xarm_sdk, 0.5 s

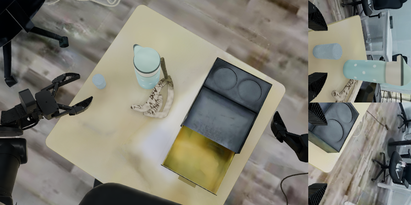R 364 -341 180, 77 20 -61, 25 -97 0, 105. L 332 286 60, 66 -69 -31, -72 -69 0, 80. Camera 161 18 961, 18 4 -98, 21 -98 0
right.set_servo_cartesian([364.0, -340.7, 180.5, -179.7, -52.6, 14.3])
right.set_gripper_position(850)
left.set_servo_cartesian([331.8, 286.0, 60.1, -179.9, -72.2, -46.4])
left.set_gripper_position(649)

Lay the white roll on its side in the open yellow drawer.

left.set_servo_cartesian([353.6, 263.3, 45.8, -179.8, -72.2, -46.4])
left.set_gripper_position(591)
